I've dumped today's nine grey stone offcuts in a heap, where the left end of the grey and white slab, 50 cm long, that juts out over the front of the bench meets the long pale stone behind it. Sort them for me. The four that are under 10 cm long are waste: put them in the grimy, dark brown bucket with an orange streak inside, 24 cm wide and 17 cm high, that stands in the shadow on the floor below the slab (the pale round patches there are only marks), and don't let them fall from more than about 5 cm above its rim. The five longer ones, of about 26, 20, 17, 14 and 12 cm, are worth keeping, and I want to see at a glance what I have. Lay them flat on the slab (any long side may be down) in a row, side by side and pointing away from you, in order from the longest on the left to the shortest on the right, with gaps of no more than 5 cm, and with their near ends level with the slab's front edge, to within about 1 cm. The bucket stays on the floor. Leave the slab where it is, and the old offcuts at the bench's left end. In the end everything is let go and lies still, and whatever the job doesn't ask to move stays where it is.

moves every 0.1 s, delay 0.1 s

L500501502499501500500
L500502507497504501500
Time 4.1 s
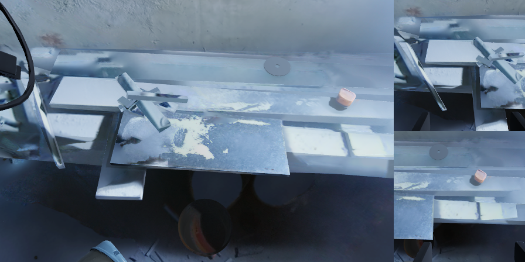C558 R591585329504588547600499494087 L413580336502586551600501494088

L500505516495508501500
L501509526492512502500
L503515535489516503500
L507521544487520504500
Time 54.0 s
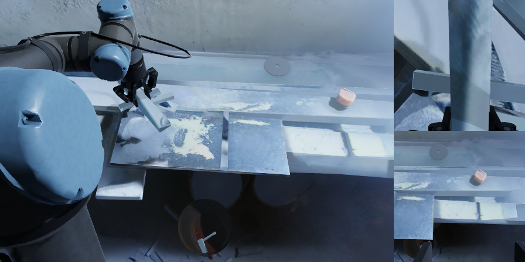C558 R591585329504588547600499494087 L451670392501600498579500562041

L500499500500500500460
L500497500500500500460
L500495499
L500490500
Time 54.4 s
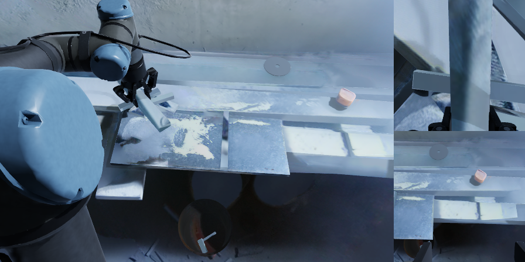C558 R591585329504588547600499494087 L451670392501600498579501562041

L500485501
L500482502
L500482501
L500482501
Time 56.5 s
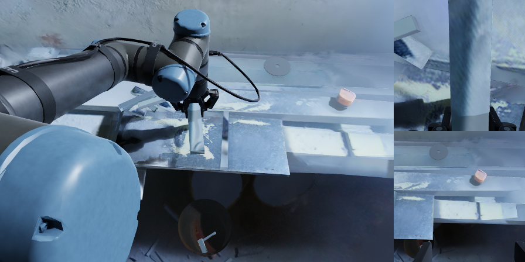C558 R591585329504588547600499494087 L496668374499600501600501501041

L508506493499504500490
L499503499
L499503499
L499503499
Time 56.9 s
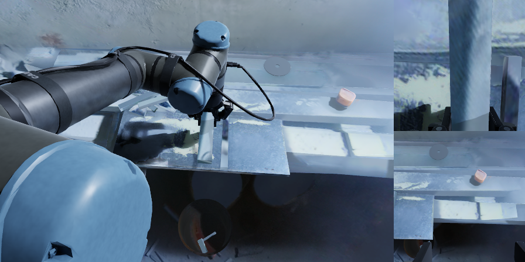C558 R591585329504588547600499494087 L502670370499600501600501492041

L499503499
L499502499
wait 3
L500505499
L499510499
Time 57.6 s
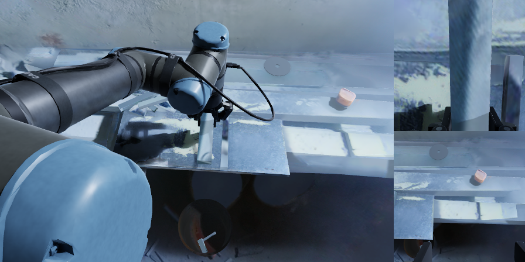C558 R591585329504588547600499494087 L502671370499600500600501492041

L499513500
L498512500501500500490
L499510500
L499508500
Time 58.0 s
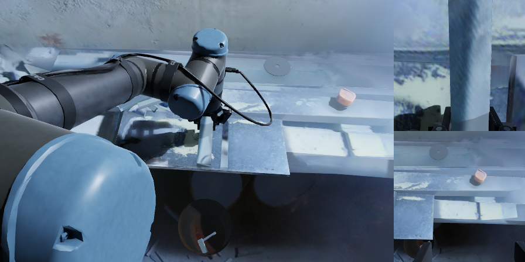C558 R591585329504588547600499494087 L502675369499600500600501492041

L500505501
L500503501
L500501501501500500514
L500501501501500500514
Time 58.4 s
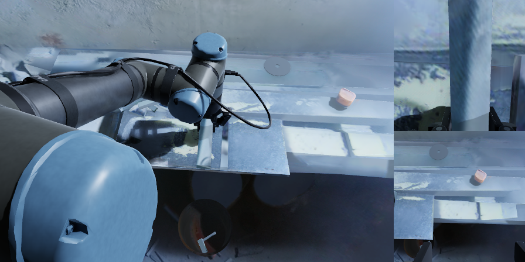C558 R591585329504588547600499494087 L502677369499600501600501492041

L500500500500500500514
L500499500500500500509
L500493500
L500488501
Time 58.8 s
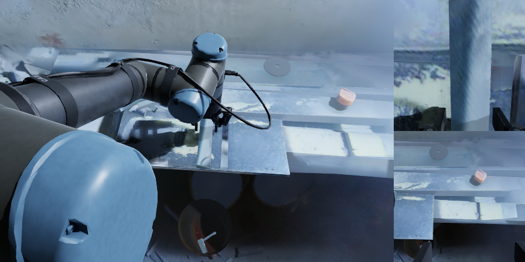C558 R591585329504588547600499494087 L501677369499600501600501492055

L500483500
L500482501
L500488501
L500488501500500500485
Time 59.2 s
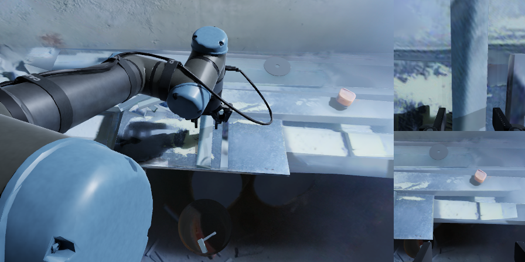C558 R591585329504588547600499494087 L501672369499600501600501492055

L500486500500500500485
L500487500500500500485
L500493501
L500498501
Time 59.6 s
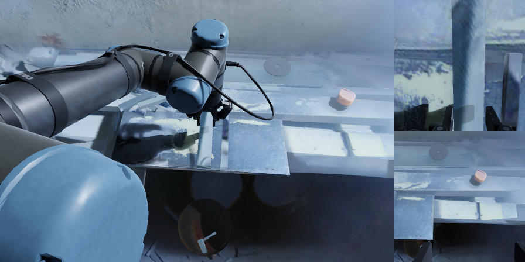C558 R591585329504588547600499494087 L501669369499600501600501492040

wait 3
L499499501500501500500
L497498504500503500500
L495498508500507500500
L492498511500510500500
L489499514500514500500
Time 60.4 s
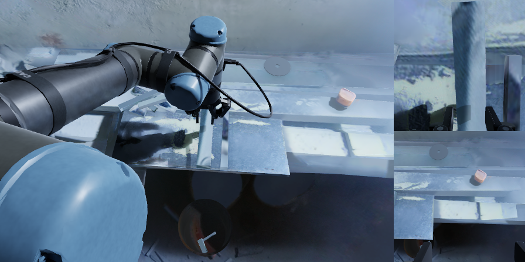C558 R591585329504588547600499494087 L500668371499600501599501486039

L485498517500516500500
L483498520500519500500
L481498521500521500500
L480498522499522501500
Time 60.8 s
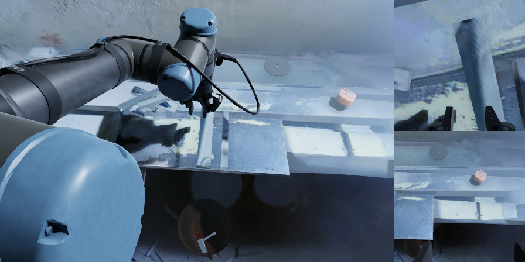C558 R591585329504588547600499494087 L495666378500600501594501466039

L478497523499523501500
L477497524499524501500
L476498523499524500500
L476498522499524501500
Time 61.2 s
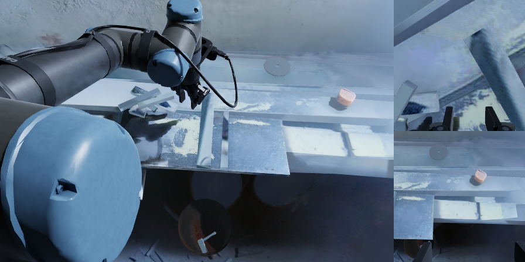C558 R591585329504588547600499494087 L487665386499600501580501440039

L475498521499523501500
L476497520500522501500
L477498518499520500500
L480498515499518500500
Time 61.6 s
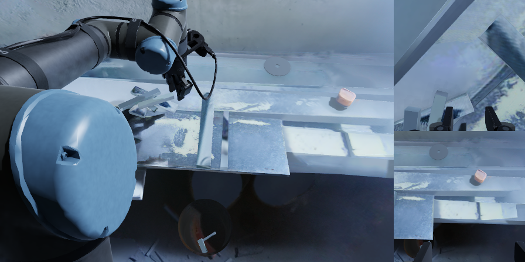C558 R591585329504588547600499494087 L478663394499600500559501419039

L482499513499516500500
L486500511499513500500
L489501508499510501500
L493501505500506501500
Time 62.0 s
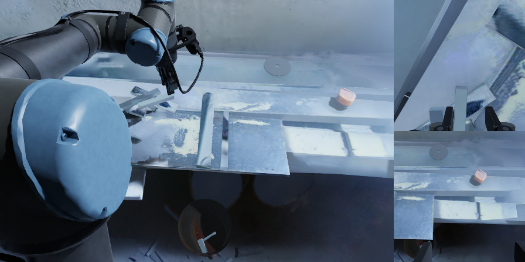C558 R591585329504588547600499494087 L472662398499600500542500409039

L497501502
hold
hold
hold
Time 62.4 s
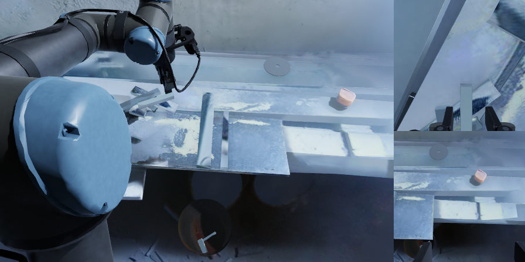C558 R591585329504588547600499494087 L471662399498600500539501408039

hold
L499506500
L497511501
L497515501
L498515500
L500515499
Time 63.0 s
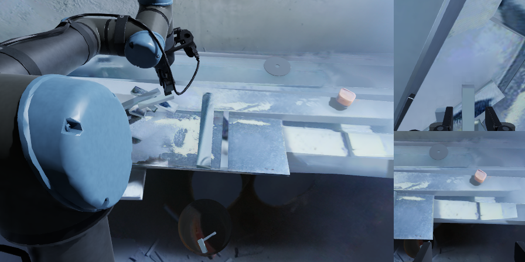C558 R591585329504588547600499494087 L470665400498600500539501408039

L500515499
L500515500
L500514500
L500512500
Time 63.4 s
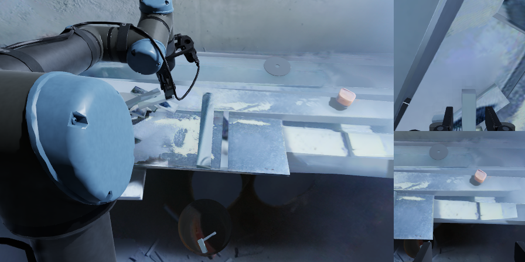C558 R591585329504588547600499494087 L470670400498600500539501408039

L499511499
L499508499
L500505499
L500503500499499499461
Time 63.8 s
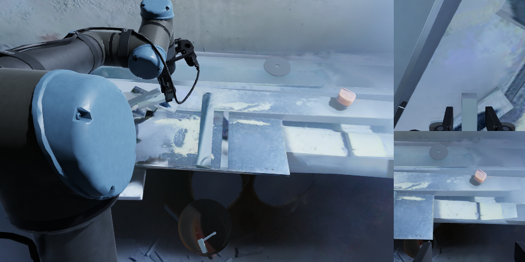C558 R591585329504588547600499494087 L470673400498600500539501408039

L500503500499499499461
L500502500500500500462
L500500500500500500478
L500500500500500500482
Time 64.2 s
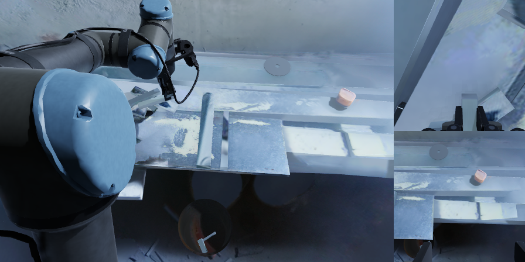C558 R591585329504588547600499494087 L470674400498600500540501408018

L500500499500500500482
L500497500500500500482
L500495500
L500490500
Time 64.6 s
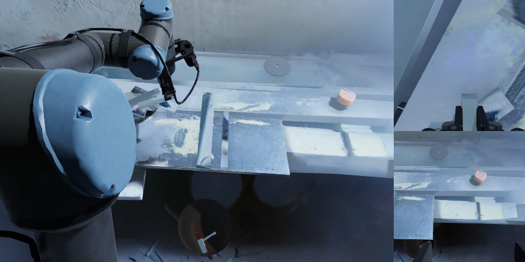C558 R591585329504588547600499494087 L470674400498600500539500408018

L500485501
L500482501
L500483501
L500483501
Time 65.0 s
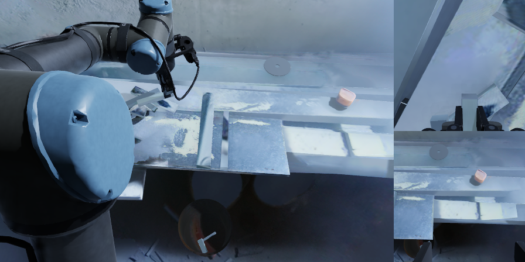C558 R591585329504588547600499494087 L470670399498600499539500408018

L500483501
L500483501
L500483501
L500488501
